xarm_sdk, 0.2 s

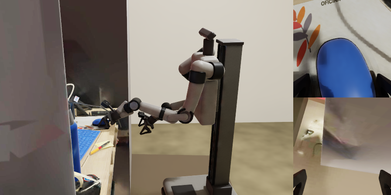R 388 -283 -179, 71 -16 -69, 0 -97 23, 89. L 646 7 16, 74 -37 -57, -45 -89 0, 80. Base. Camera 636 1795 821, -13 -93 -34, -99 14 0
right.set_servo_cartesian([387.7, -283.2, -179.2, 161.8, -43.6, 13.0])
right.set_gripper_position(843)
left.set_servo_cartesian([646.1, 7.3, 15.7, -179.6, -55.2, -27.0])
left.set_gripper_position(760)
base.move(0.0, 0.0, 0.0)

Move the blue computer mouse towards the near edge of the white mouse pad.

right.set_servo_cartesian([387.5, -283.2, -179.4, 161.8, -43.5, 13.0])
left.set_gripper_position(785)
base.move(-0.2, 0.0, 0.0)
